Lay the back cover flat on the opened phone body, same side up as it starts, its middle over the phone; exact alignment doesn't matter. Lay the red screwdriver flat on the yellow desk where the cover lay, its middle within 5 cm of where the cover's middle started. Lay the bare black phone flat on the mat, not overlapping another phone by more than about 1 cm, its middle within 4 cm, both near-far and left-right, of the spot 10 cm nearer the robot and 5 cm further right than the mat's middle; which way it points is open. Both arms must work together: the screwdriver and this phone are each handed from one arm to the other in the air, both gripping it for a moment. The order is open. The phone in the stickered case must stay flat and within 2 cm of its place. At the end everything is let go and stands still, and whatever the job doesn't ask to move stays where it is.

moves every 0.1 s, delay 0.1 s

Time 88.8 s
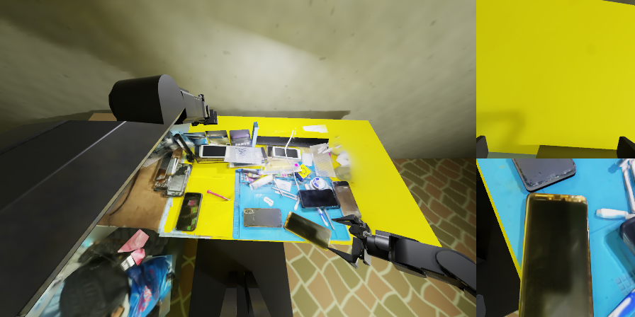C560 R585637256441575530545500590094e639548193 L460640390493587548599501512082e450548310

L499497502
L499497502
L499497502
L499497501
L499497502
L499497501
L499497501
L499497501
L500498501
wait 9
L499499501e499500500
L498499502e499503498
L496501503e499508497
L493502504500499501500e500513494
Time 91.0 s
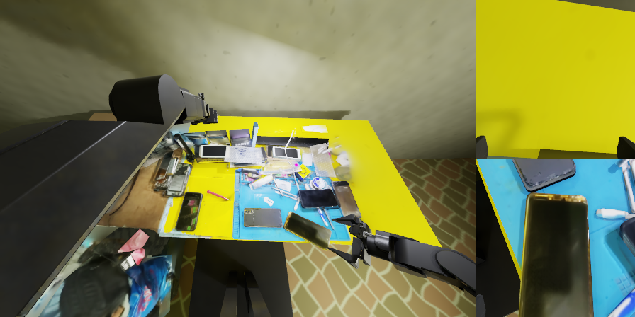C560 R585637256441575530545500590094e639548193 L460638392493587549599501512082e450548310

L491507503e500520491
L491511500500499502500e500526489
L492507502501499503500e501528487
L495504502501497499500e501529485
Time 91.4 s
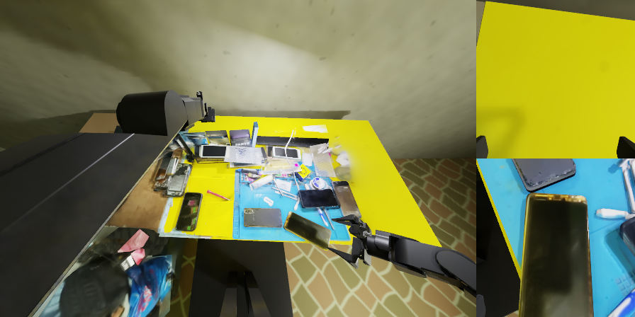C560 R585637256441575530545500590094e639548193 L456639394490586549599505513082e451555307

L494501503502498500500e502531483
L496501499501496498500e502532481
L499502494501493493500e501532479
L500500489500495495500e499537474
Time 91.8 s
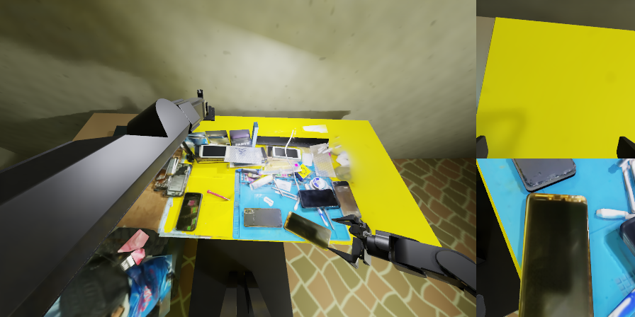C560 R585637256441575530545500590094e639548193 L455638396485584552599511512082e451564302

L502495487501496494500e497543467
L508484488503497492500e502551459
L516476487505498491500e510558452
L519476478506498491500e513565444
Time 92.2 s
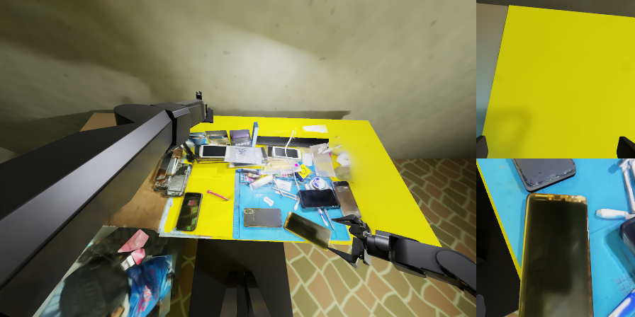C560 R585637256441575530545500590094e639548193 L454637393482585550598514513082e449568299

L513475468507498491500e507568437
L504464462508501498500e504572429
L507456453509501498500e504579419
L512449443510501497500e505586408
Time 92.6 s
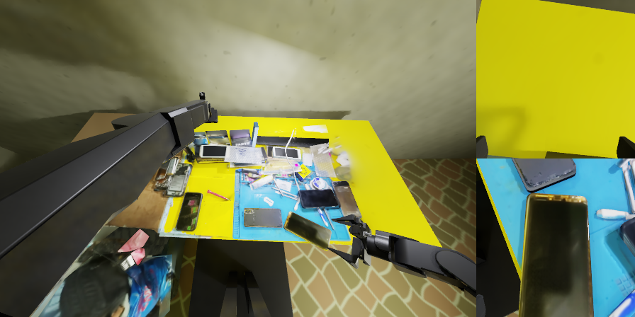C560 R585637256441575530545500590094e639548193 L460639392487587548599507514082e451571297

L516441434510502496500e506591399
L523433426511502496500e508595392
L526431427512503495500e509595392
L527431427512503495500e510595392
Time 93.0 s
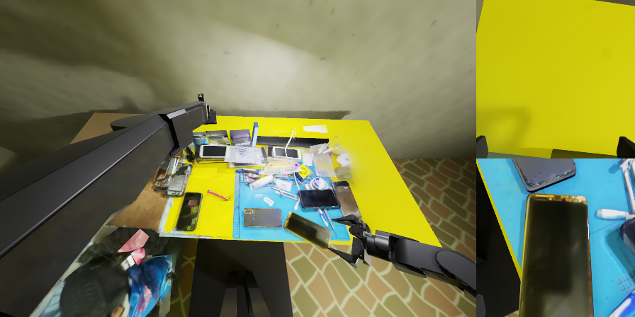C560 R585637256441575530545500590094e639548193 L458640391487587548599507515082e450572297

L526431427512503496500e510595392
L526431427512503496500e510595392
L526431427512503496500e510595392
L526431427512503496500e510595392
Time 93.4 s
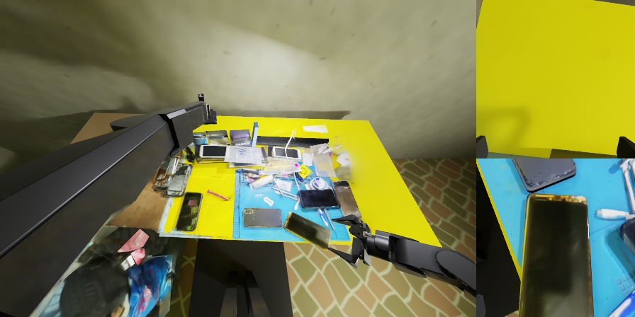C560 R585637256441575530545500590094e639548193 L458640391487587548599507515082e450572297

L526431427512503496500e510595392
L526431427512503496500e510595392
L526431427512503496500e510595393
L526431427512503496500e510595393
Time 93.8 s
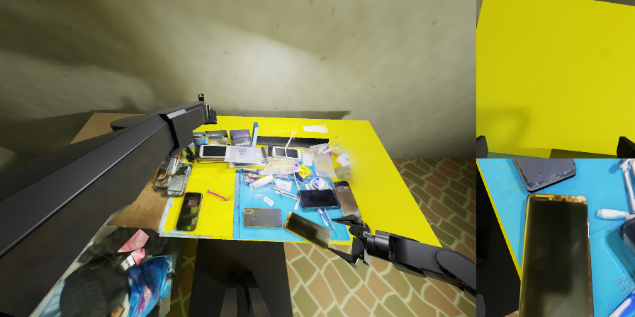C560 R585637256441575530545500590094e639548193 L458640391487587548599507515082e450572297

L526432427512503496500e510595392
L526432427511503496500e510595392
L526431427512503496500e510595392
L526431427512503496500e510595393
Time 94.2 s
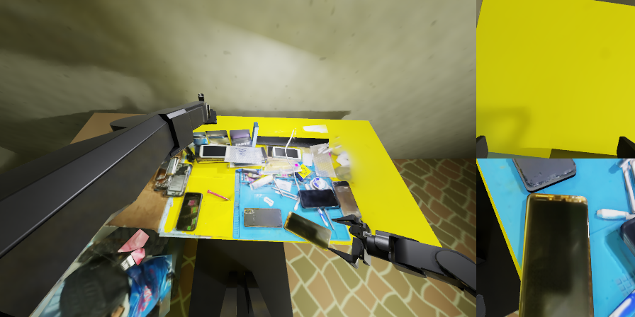C560 R585637256441575530545500590094e639548193 L458640391487587548599507515082e450572297

L526431427512503496500e510595393
L526431427512503496500e510595392
L526431427512503496500e510595392
L526431427512503496500e510595393
L526431427512503496500e510595393
L526431427512503496500e510595392
L526431427512503496500e510595392
L526431427512503496500e510595393
L526431427512503496500e510595393
L526431427512503496500e510595393
L526431427512503496500e510595393
L526431427512503496500e510595393
L526431427512503496500e510595393
L526431427512503496500e510595393
L526431427512503496500e510595392
L526431427512503496500e510595392
L526431427512503496500e510595393
L526431427512503496500e510595393
L526431427512503496500e510595393
L526431427512503496500e510595393
L526431427512503496500e510595393
L526431427512503496500e510595392
L526431427512503496500e510595393
L526431427512503496500e510595393
L526431427512503496500e510595393
L530426418512503495500e510599385
L533422411512504494500e510602379
L535419405512504494500e511605374
L537417401512504493500e511606371
L537416400512504493500e511607370
L537416400512504493500e511607370
L537416400512504493500e511607370
L537416400512504493500e511607370
L538416400512504493500e511607370
L537416400512504493500e511607370
L537416400512504493500e511607370
L537416400512504493500e511607370
L537416400512504493500e511607370
L537416400513504493500e511607370
L537416400512504493500e511607370
L537416400512504493500e511606370
L537416400512504493500e511607370
L537416400512504493500e511607370
L537416400512504493500e511607370
L537416400512504493500e511607370
L537416400512504493500e511607370
L537416400512504493500e511607370
L537416400513504493500e511607370
L537416400512504493500e511607370
L537416400512504493500e511607370
L537416400512504493500e511607370
L537416400512504493500e511607370
L537416400513504493500e511607370
L537416400513504493500e511606370
done
